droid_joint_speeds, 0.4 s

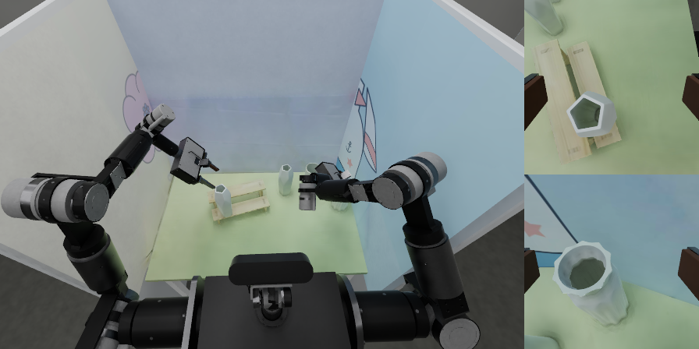R joints 47 110 114 93 116 -67 -35, 506 -344 293, 37 -71 -60, -92 -36 -15, 74. L joints -77 97 88 -90 139 78 102, 471 200 397, 1 -57 -82, -100 8 -6, 74. Camera -114 5 1130, 63 1 -78, -2 -100 -3

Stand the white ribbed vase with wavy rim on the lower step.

[-0.66, 0.19, -0.07, 0.03, -0.78, -0.37, 0.44, 0.00, 0.00, 0.00, 0.00, 0.00, 0.00, 0.00, 0.00, 0.00]
